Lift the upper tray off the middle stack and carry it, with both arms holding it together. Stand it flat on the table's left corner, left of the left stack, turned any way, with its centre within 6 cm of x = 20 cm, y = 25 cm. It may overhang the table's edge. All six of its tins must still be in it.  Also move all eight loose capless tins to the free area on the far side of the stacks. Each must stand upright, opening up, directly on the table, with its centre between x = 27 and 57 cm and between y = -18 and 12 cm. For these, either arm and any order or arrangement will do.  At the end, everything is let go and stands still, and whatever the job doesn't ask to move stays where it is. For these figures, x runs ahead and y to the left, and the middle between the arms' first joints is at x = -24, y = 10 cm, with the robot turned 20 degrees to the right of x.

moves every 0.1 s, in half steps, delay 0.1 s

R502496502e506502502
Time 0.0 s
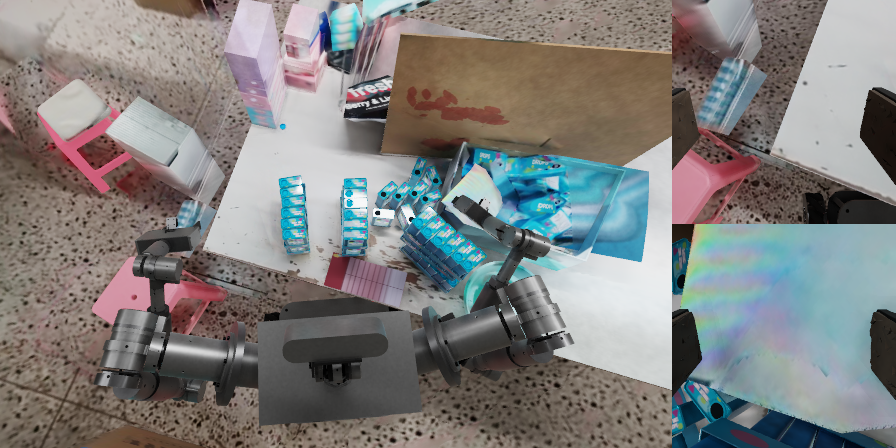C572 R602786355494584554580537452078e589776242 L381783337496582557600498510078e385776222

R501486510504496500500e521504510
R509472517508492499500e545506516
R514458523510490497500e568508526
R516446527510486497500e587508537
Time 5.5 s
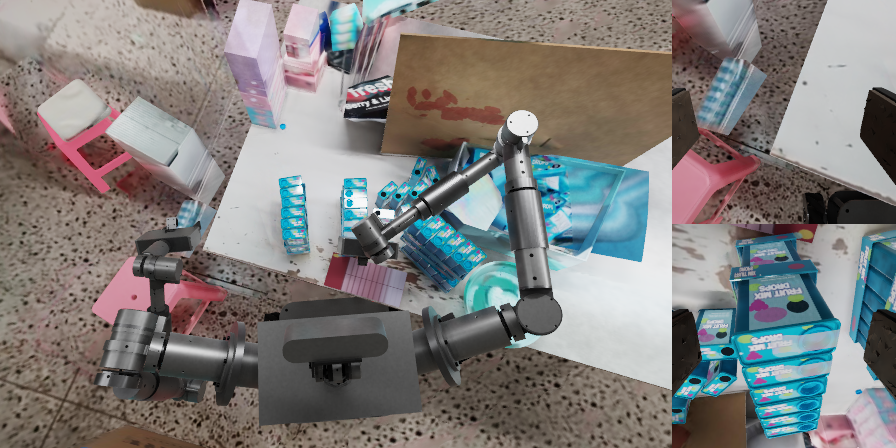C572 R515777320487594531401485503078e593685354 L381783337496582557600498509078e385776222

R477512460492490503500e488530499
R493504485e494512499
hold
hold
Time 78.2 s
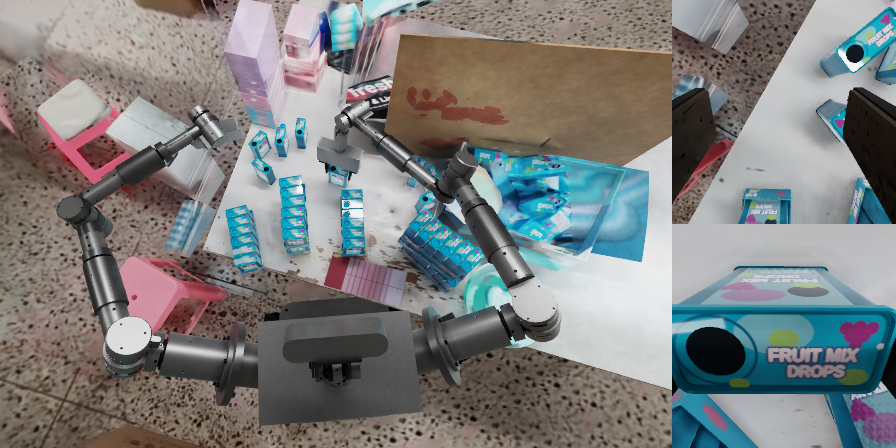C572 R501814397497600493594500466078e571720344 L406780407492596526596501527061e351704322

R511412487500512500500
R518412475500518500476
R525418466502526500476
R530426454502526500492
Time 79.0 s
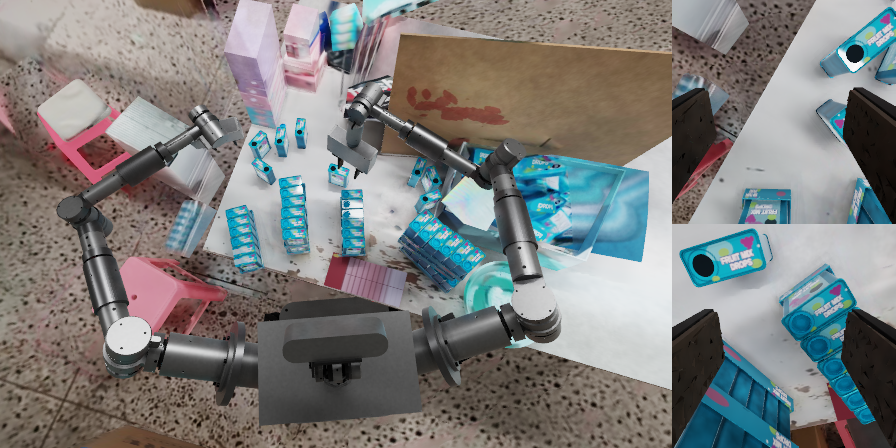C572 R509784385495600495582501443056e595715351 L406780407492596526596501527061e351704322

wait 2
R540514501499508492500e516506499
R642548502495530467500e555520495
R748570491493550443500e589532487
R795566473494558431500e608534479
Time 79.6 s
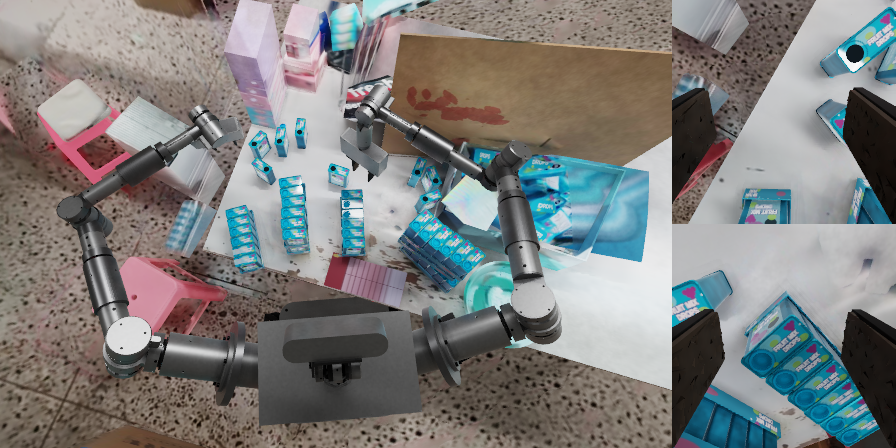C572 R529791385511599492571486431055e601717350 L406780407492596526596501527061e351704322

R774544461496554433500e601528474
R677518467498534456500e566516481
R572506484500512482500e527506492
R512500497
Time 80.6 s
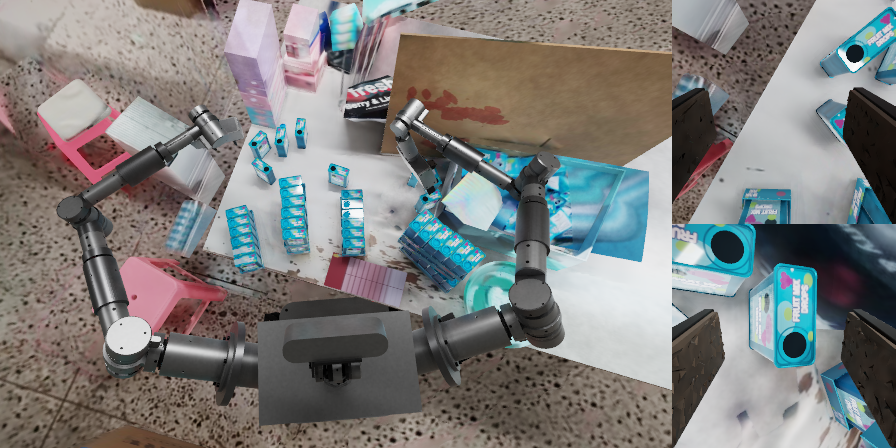C572 R577800378544587480535463414055e619723346 L406780407492596526596501527061e351704322

R507516491
R505516492
R503524492
R505526490
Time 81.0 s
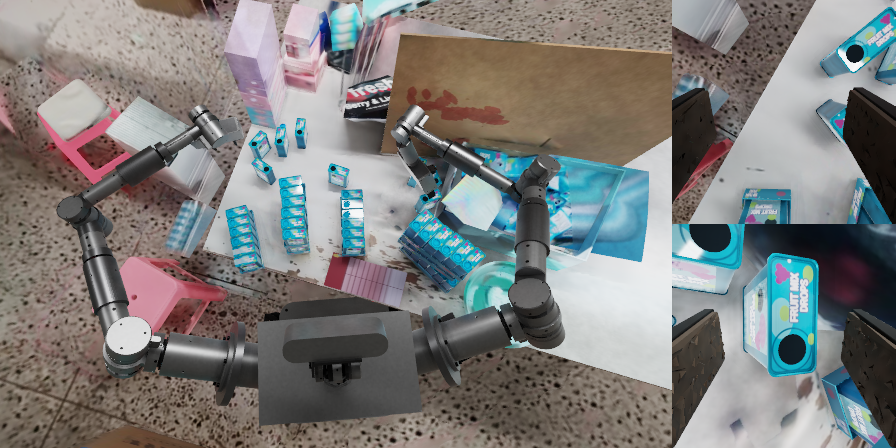C572 R578804376544587480535463414055e621725344 L406780407492596526596501527061e351704322

R505526490
R504516494
R502516494
R505522492
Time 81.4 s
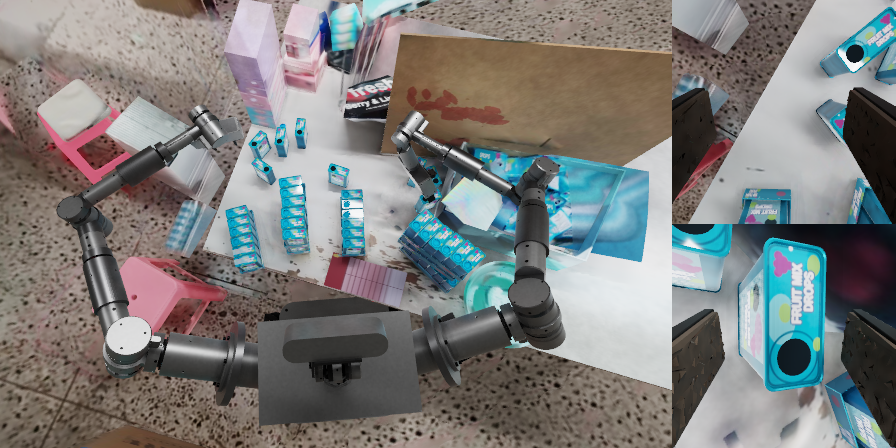C572 R579809375544587480535463414055e621727343 L406780407492596526596501527061e351704322

R505526490
R505526490
R503516492
R500506496500500500470
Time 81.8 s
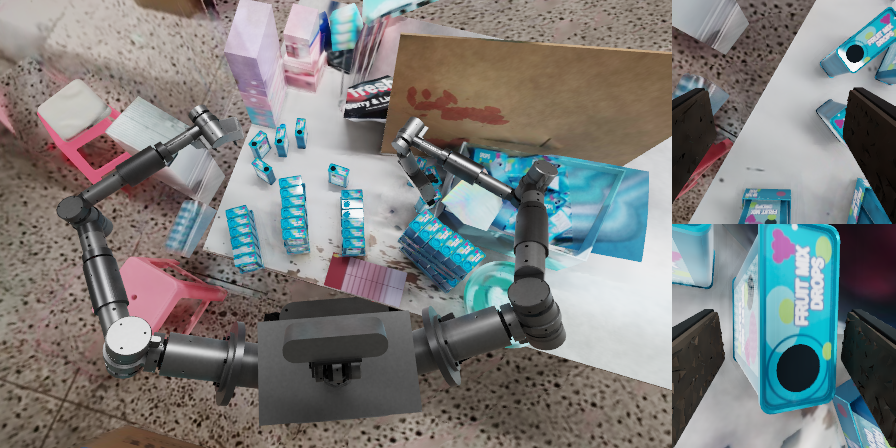C572 R580814373544587480535463414055e622729342 L406780407492596526596501527061e351704322

R500502500500500500470
R500498500500502500487
R500500500500500500488
R500502500500500500488
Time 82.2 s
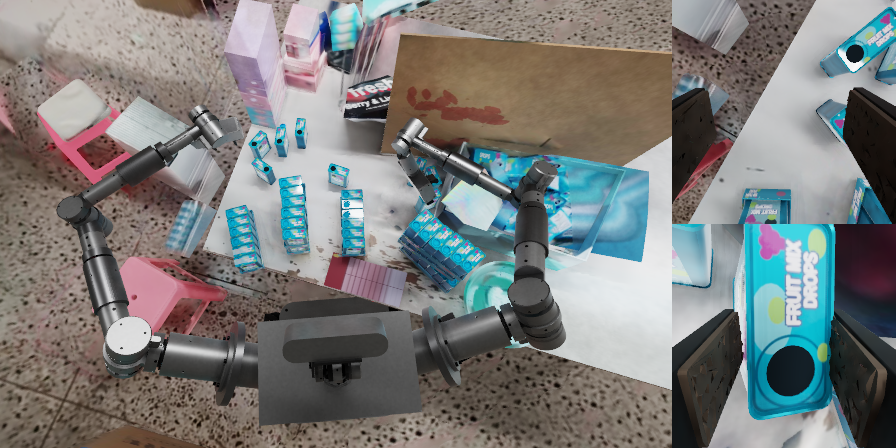C572 R580814373544587481535463414038e622729342 L406780407492596526596501527061e351704322

hold
R492498499
R484498497
R478500494
R478500494
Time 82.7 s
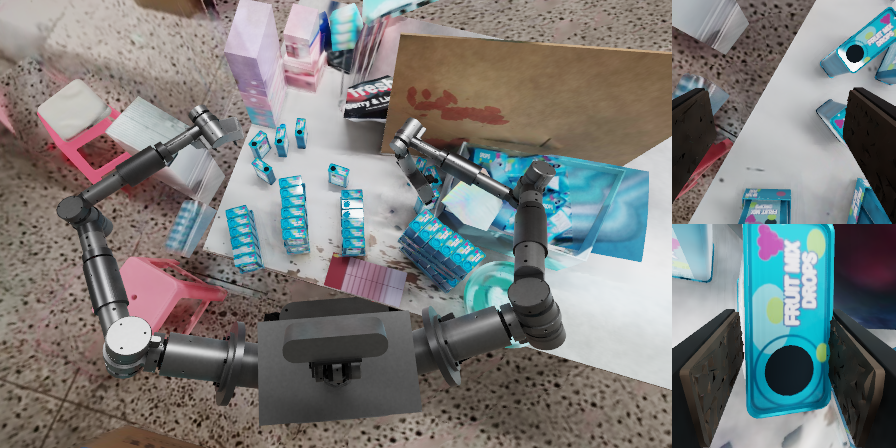C572 R578814372545587480535463414036e620729342 L406780407492596526596501527061e351704322

R484500497
R488502497
R482488502
R475472508
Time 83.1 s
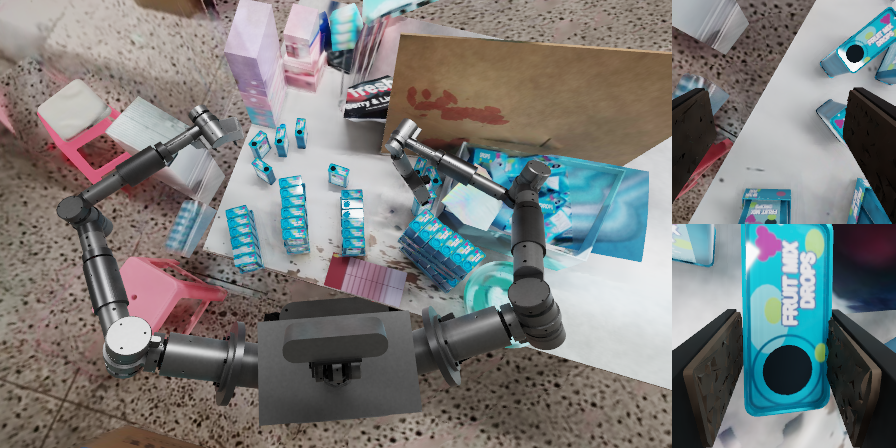C572 R575813371545587480535463414035e617730343 L406780407492596526596501527061e351704322

R461460511500498500490
R447456512500496500490
R465474505
R490494501
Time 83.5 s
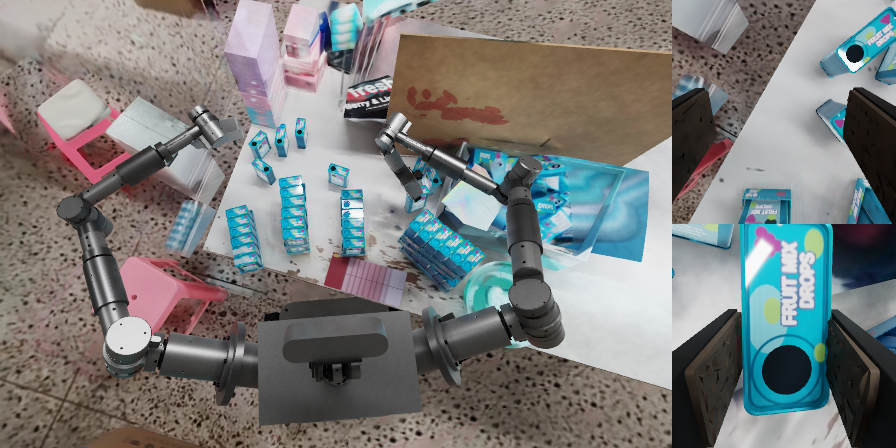C572 R566806373545587481536463415035e612728345 L406780407492596526596501527061e351704322

hold
hold
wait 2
R496500502500496502490e500498500
R489500509500490504490e496496504
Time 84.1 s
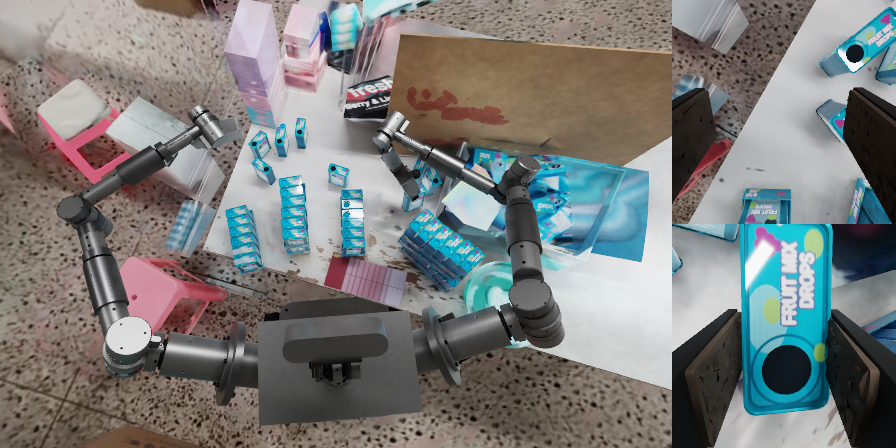C572 R565806373544588481537463415034e610727345 L406780407492596526596501527061e351704322

R478500520499484508490e490490505
R465500529499476510490e483486509
R455500536501468512490e479482510
R446498544501462514490e477478510
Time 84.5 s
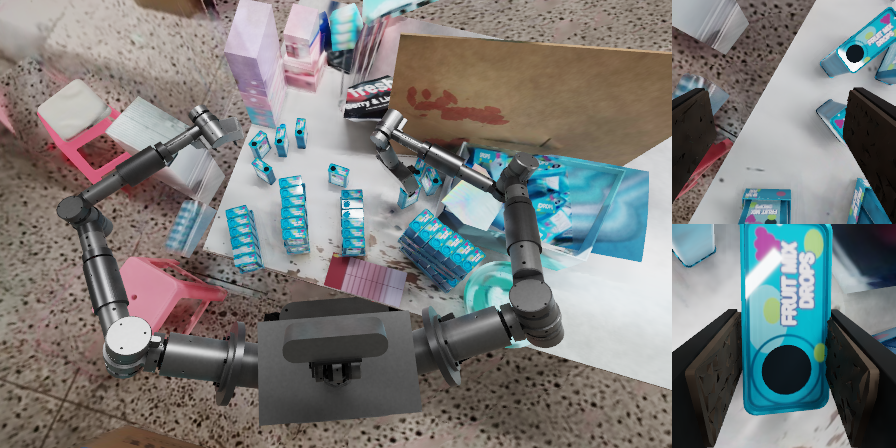C572 R560806378541590487551465422034e608725347 L406780407492596526596501527061e351704322

R439494551501456514490e475476512
R433492555503450514490e473472512
R427488558505448514490e473468512
R423482562507444513490e471466512
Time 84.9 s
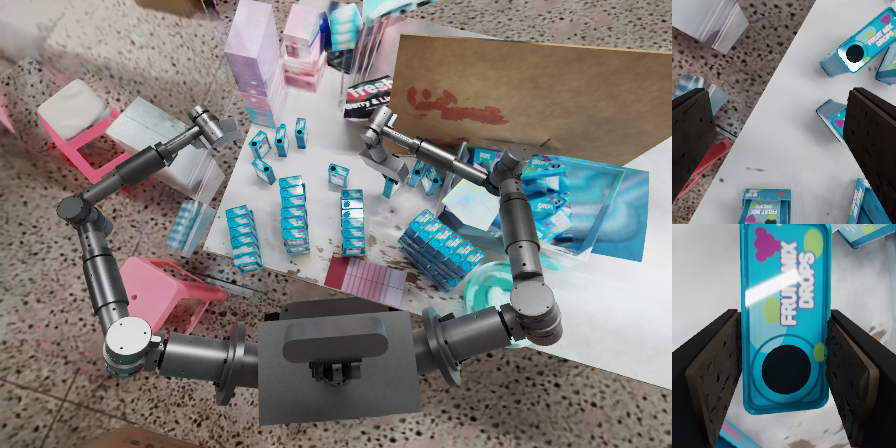C572 R547805389533594502579473445034e602720349 L406780407492596526596501527061e351704322

R423476562507442511490e469466511
R421472560509442509490e469464509
R421470558509442507490e467464507
R421466556512444503490e467466507
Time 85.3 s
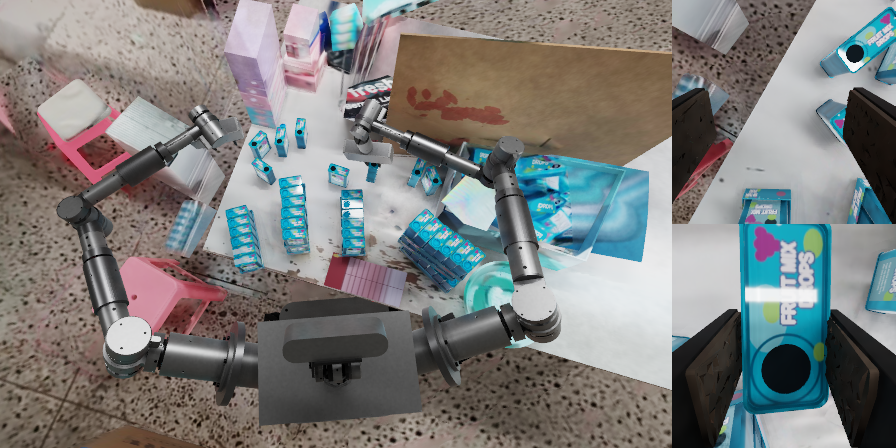C572 R530800402521596519597482484034e596712351 L406780407492596526596501527061e351704322

R425464552512448501490e467468505
R430462546512452501490e472468504
R436464541512456499490e478472502
R447468534512462497490e480476502
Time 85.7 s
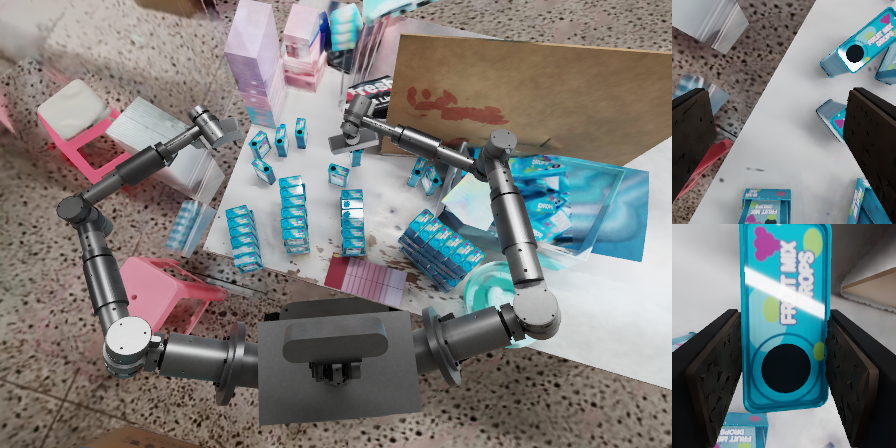C572 R515793413510594534596482521034e590706352 L406780407492596526596501527061e351704322

R458472527510470499490e484480501
R468478519508478499490e488484501
R483488511504490498490e492492499
R494496503e496498500
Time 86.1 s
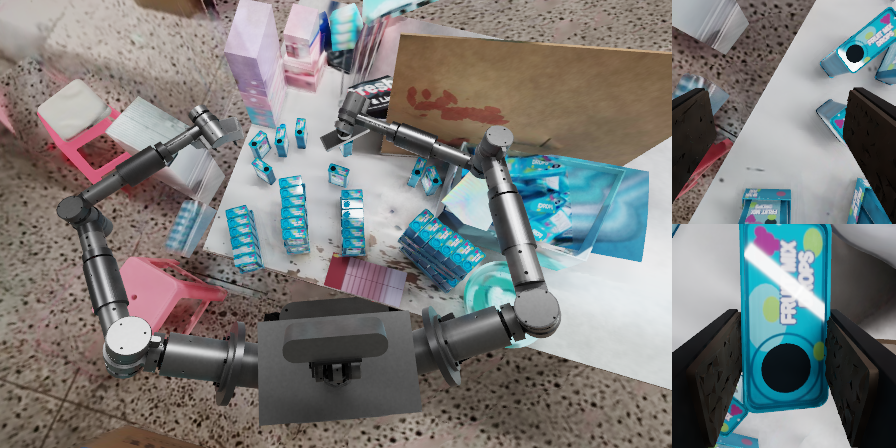C572 R507788418503591541590479539034e587702353 L406780407492596526596501527061e351704322

hold
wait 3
R492508503e492506497
R469534509500500504490e467522491
R447566514e439540481
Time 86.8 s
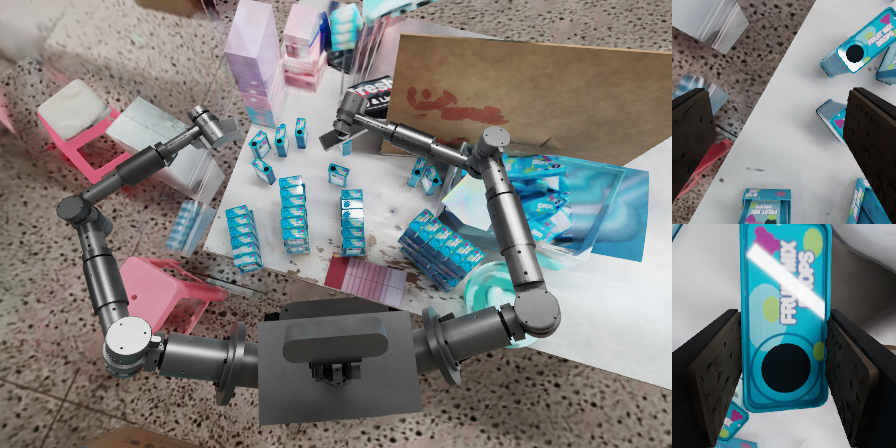C572 R505789419503591542589479539034e583703352 L406780407492596526596501527061e351704322

R439588509498498504490e420552471
R444596499e421552465
R457586490e431544464
R475556488e456526476
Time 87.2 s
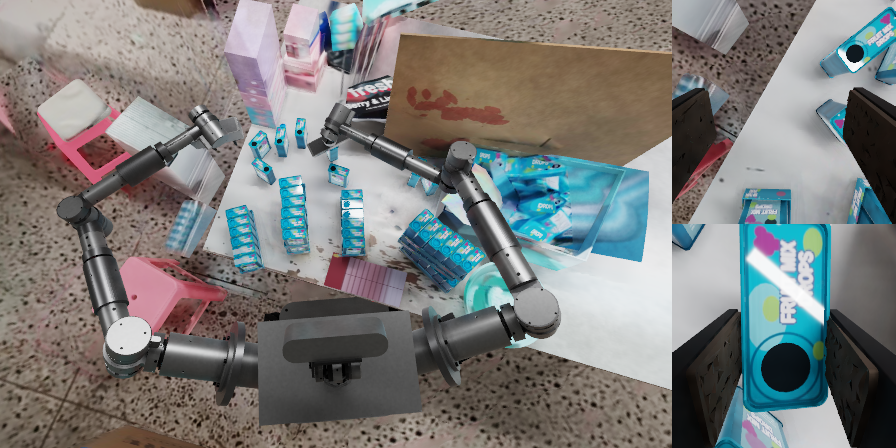C572 R493807421501591541590481540034e570712346 L406780407492596526596501527061e351704322

R489524491e481510490
R496504498
hold
hold
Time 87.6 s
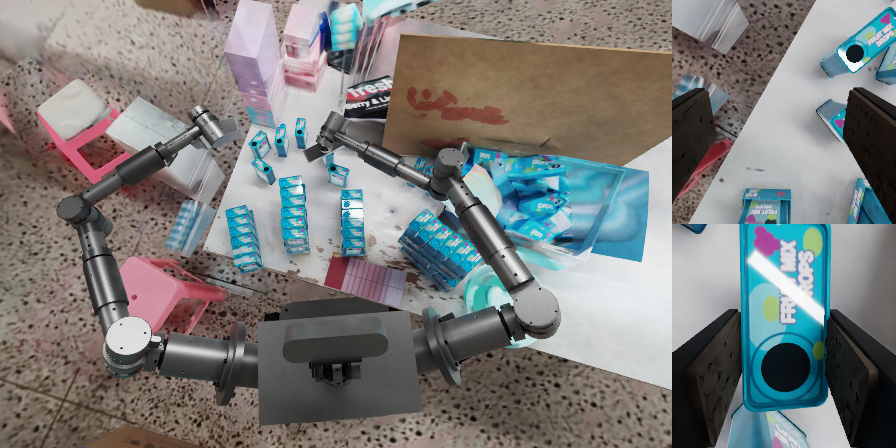C572 R491812419500591541590482540034e565715344 L406780407492596526596501527061e351704322

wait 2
R500504500
R500510500
R502508500500500500515
R500502500498500500515
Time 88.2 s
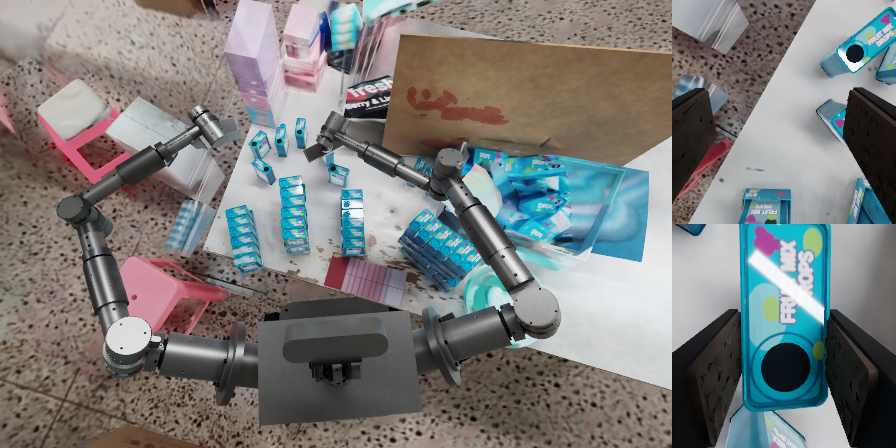C572 R491813420500591541590482540038e564715344 L406780407492596526596501527061e351704322

R500500500500500500505
hold
hold
hold
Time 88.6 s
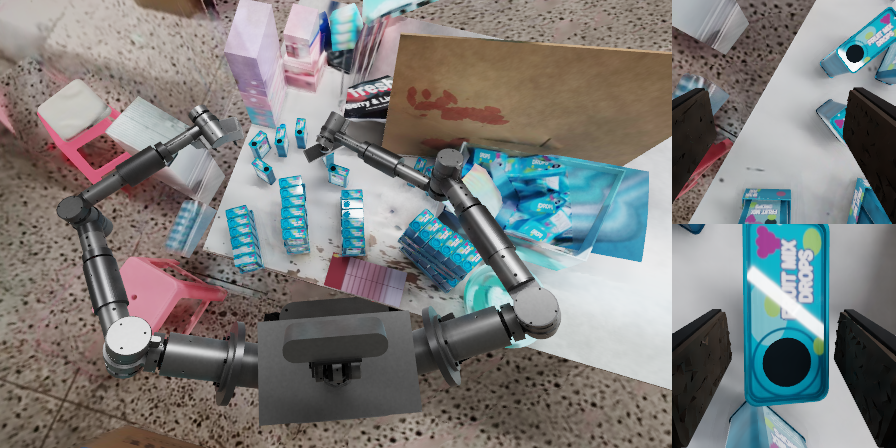C572 R491813420500591541589482541049e565715344 L406780407492596526596501527061e351704322

R503478492
R505454484
R524444472500506500495
R542442459500510500495
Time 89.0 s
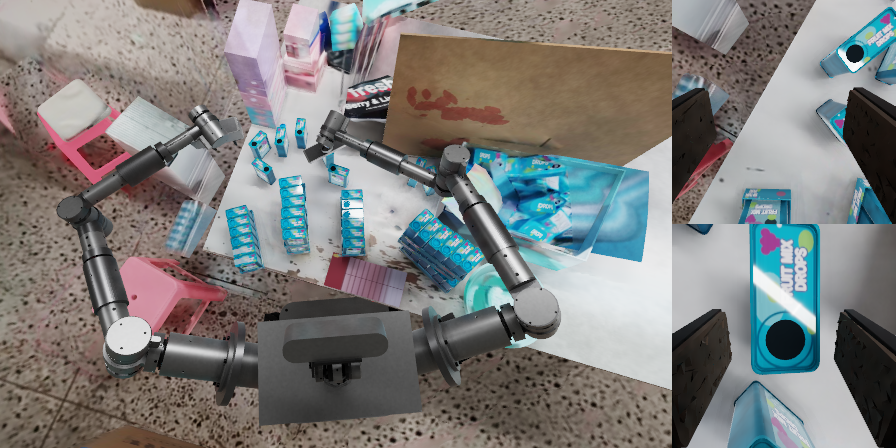C572 R492807417500591541590482540047e569713346 L406780407492596526596501527061e351704322

R552444456500516498500
R552448454502524500500
R530470474502514500500
R510492495
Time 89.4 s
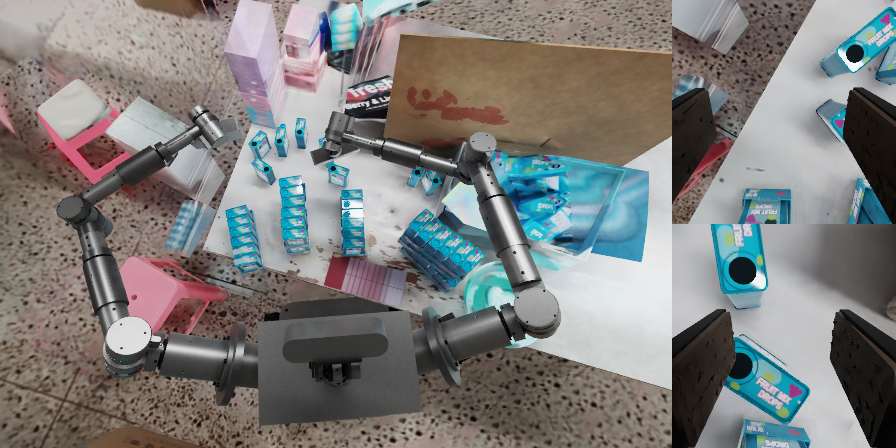C572 R501796407505591540594482528045e581707351 L406780407492596526596501527061e351704322

hold
hold
R512504501500504502500e510502501
R540512501500512504500e536510503
R578520501499522506500e570520506
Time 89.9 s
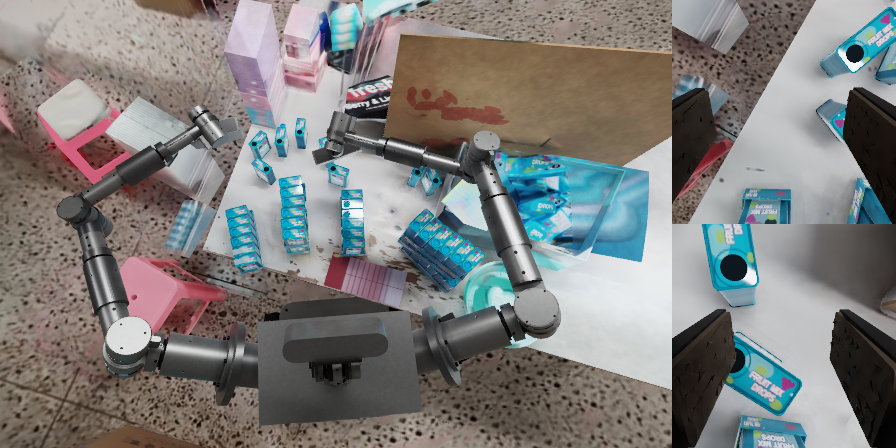C572 R503796407506591541595483525045e585707351 L406780407492596526596501527061e351704322

R614528500501532510500e604528503
R643532496503538510500e627530495
R660530487505542510500e638526484
R664522478509542511500e643520472
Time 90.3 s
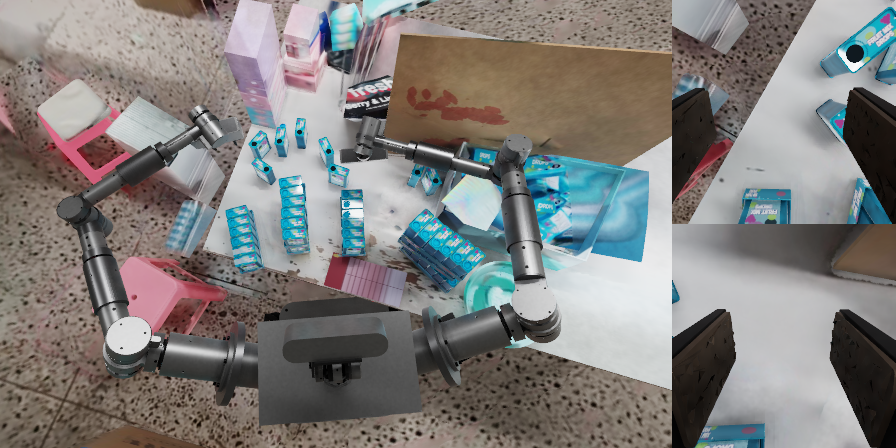C572 R528802406509591540600490500045e606711351 L406780407492596526596501527061e351704322

R665514472509540509500e638512463
R651508467509536507500e622502458
R627504465510530505500e602496458
R593500468508522503500e573494466
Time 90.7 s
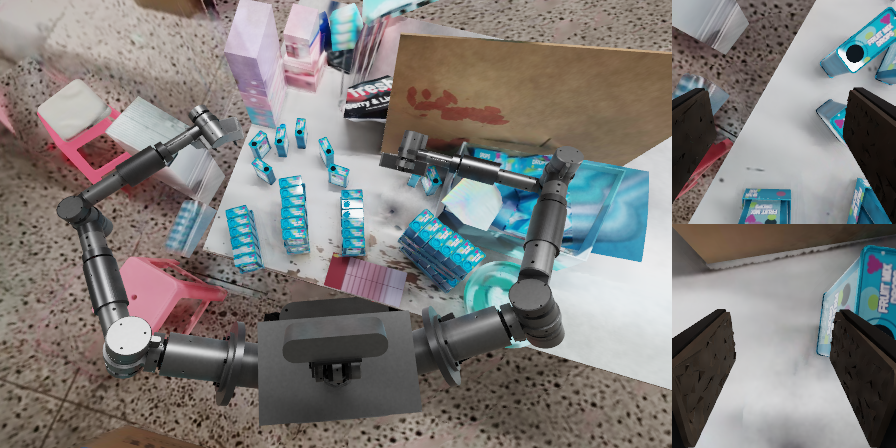C572 R560804400515589543596498471045e633714344 L406780407492596526596501527061e351704322

R560500479506514501500e544494478
R523500492e517498491
R504498500
hold
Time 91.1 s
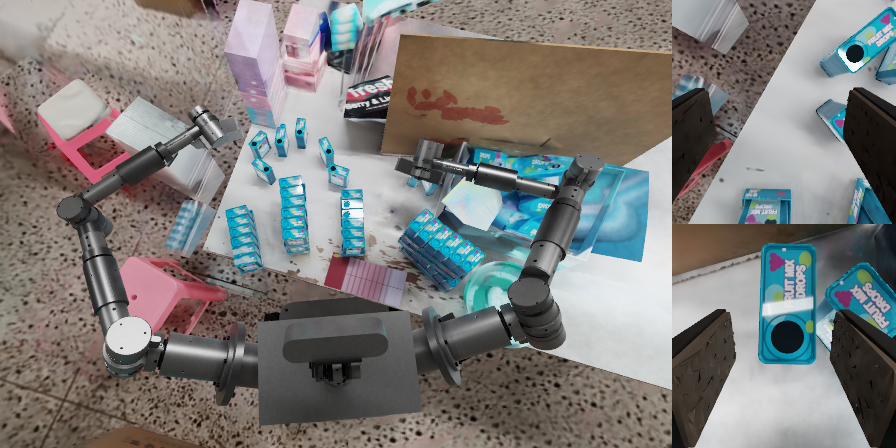C572 R571804397518587545593500463045e642713340 L406780407492596526596501527061e351704322

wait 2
R502504500
R502506500
R500506500
R500504500
R502504500
R502506500
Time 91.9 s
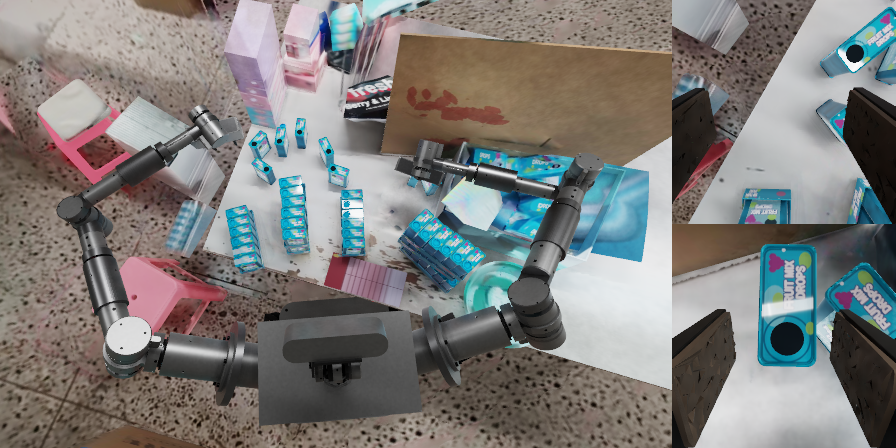C572 R571805397518587545593500463045e642713339 L406780407492596526596501527061e351704322

R500506500
R500504500500502500500
R500504500
R500504500
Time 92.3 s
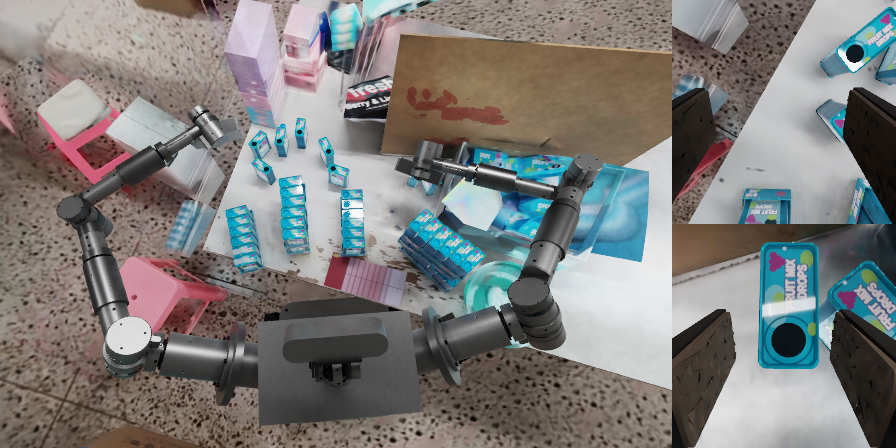C572 R571805397518587545593501462045e641714339 L406780407492596526596501527061e351704322

R502504500
R502504500
R502506500
hold
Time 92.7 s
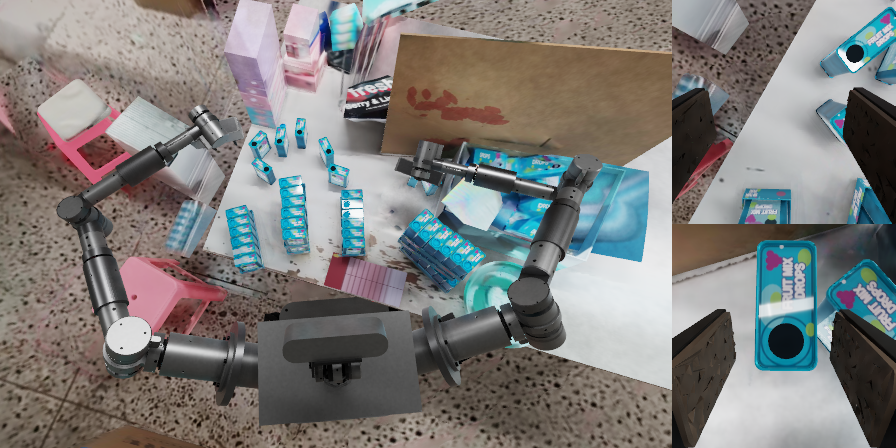C572 R571806397518587545592500462045e641714339 L406780407492596526596501527061e351704322

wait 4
R500502498
R500502496
R500502498
R502504498
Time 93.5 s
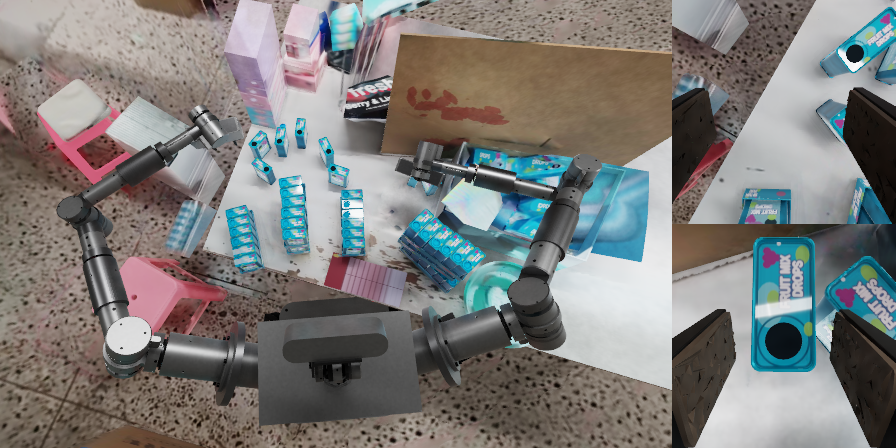C572 R572807397518587545592500462045e642715339 L406780407492596526596501527061e351704322

R500506498
R500506500
R500504500
R500504500
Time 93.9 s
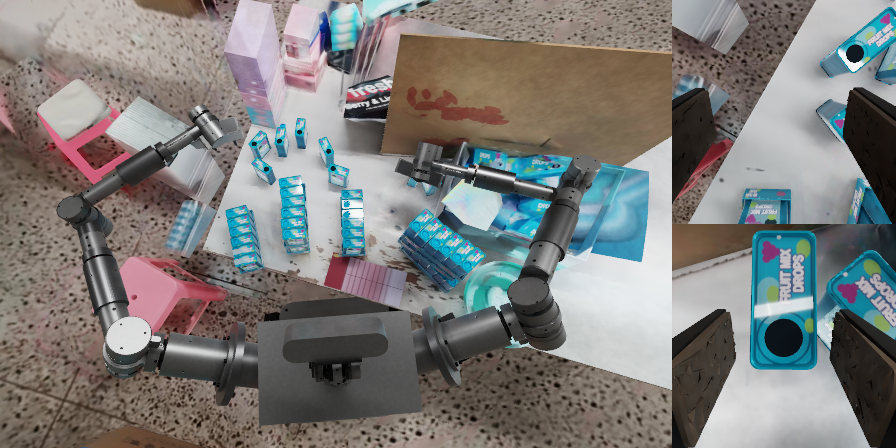C572 R572808397518587545592500462045e641715339 L406780407492596526596501527061e351704322

R500506500
R500506500
R500506498
R500504500
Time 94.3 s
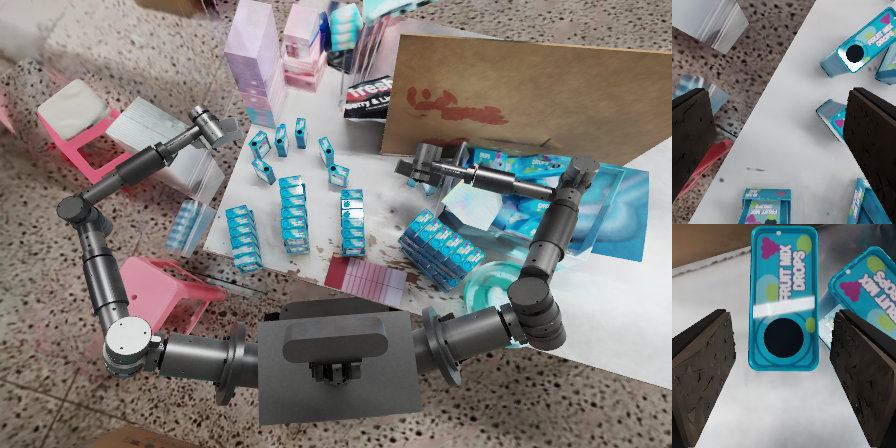C572 R572809397518587545592500462045e641716339 L406780407492596526596501527061e351704322

R500506500
R500504500
hold
hold
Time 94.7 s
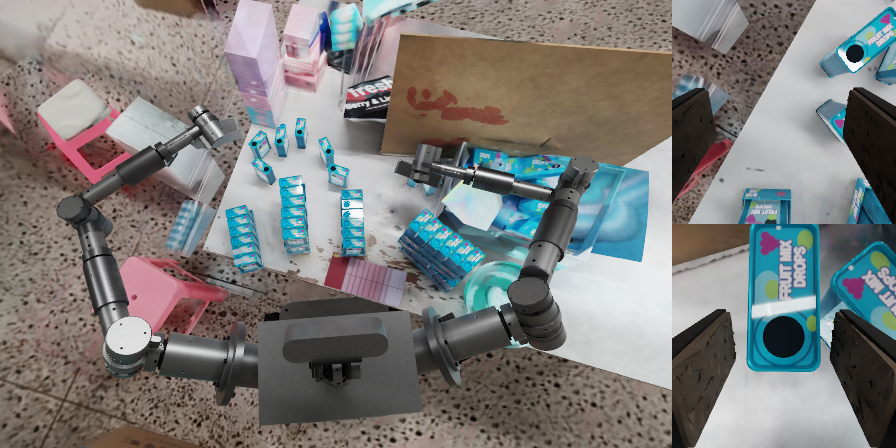C572 R572810397518587545592500462045e641716339 L406780407492596526596501527061e351704322

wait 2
R500512500
R500524500
R500528498
R500528498
R500528498
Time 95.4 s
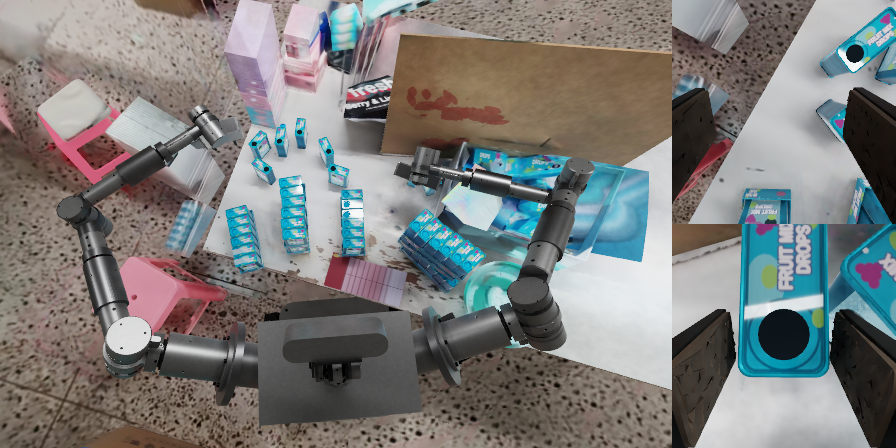C572 R572814397518587545592500462045e640718338 L406780407492596526596501527061e351704322

R500516500500502500480
R500504500500502500480
R500500500500500500493
R500500500500500500494
